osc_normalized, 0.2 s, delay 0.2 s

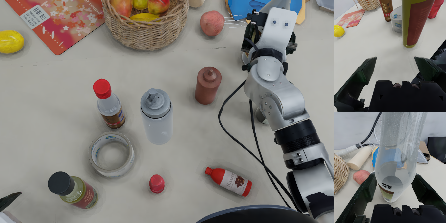R 481 -200 123, 88 -38 -30, -39 -92 1, 63. L 178 292 54, 65 -48 -59, -70 -68 -22, 82. Camera 99 58 668, 37 -4 -93, -12 -99 0

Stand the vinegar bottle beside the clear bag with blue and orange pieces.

[0.000, 0.000, 0.000, 0.000, 0.000, 0.000, -0.35, 0.000, 0.000, 0.000, 0.000, 0.000, 0.000, -1.00]
